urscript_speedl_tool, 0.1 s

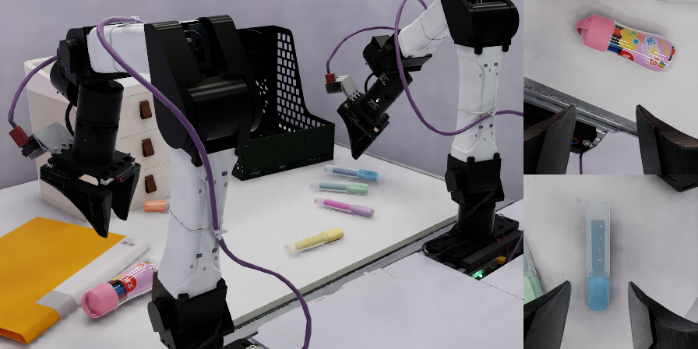R 209 511 1437, -53 81 26, 42 -2 91, 49. L -217 428 900, -21 97 7, 31 0 95, 53. Camera 580, 0 37 93, 100 0 0

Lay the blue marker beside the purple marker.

speedl(in_tool([-0.023, 0.013, 0.084, 0.00, -0.01, 0.04]), a=5) # right
rq_move(103) # right
speedl(in_tool([0.000, 0.000, 0.000, 0.00, 0.00, 0.00]), a=5) # left
rq_move(93) # left
